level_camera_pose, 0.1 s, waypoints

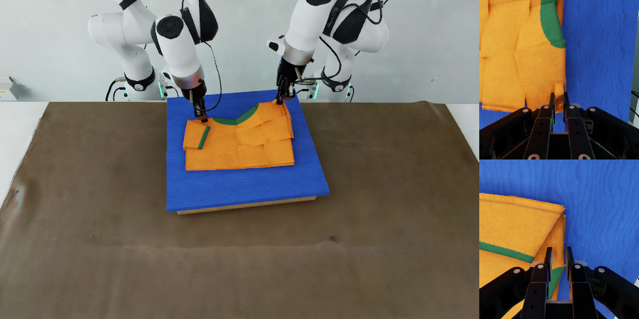R -105 773 713, 16 99 3, -13 -1 99, 19. L 145 710 735, -14 99 -1, -13 -1 99, 12. Camera 884, 2 82 57, 100 -2 0
R474693428516599503487499599019 L536678434486599499487499599012

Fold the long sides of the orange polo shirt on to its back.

R474693428516599503487499599027 L534674433484599498487500599000
